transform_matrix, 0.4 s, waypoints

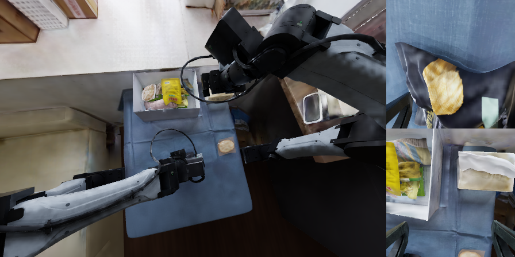R 277 -148 213, 33 9 -94, 6 -100 -7, 95. L 11 16 20, 1 -16 -99, -99 -12 1, 84. Camera 67 -6 569, 20 -9 -98, -16 -99 6
right matrix: 0.944 0.057 0.326 0.277 0.031 -0.996 0.085 -0.148 0.329 -0.071 -0.942 0.213; gripper: 0.095
left matrix: 0.116 -0.993 0.009 0.011 -0.981 -0.115 -0.157 0.016 0.157 0.010 -0.988 0.020; gripper: 0.084

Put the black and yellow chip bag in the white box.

right matrix: 0.944 0.057 0.324 0.277 0.031 -0.996 0.084 -0.148 0.328 -0.070 -0.942 0.213; gripper: 0.096
left matrix: 0.115 -0.993 0.008 0.012 -0.981 -0.115 -0.155 0.015 0.155 0.010 -0.988 0.049; gripper: 0.083
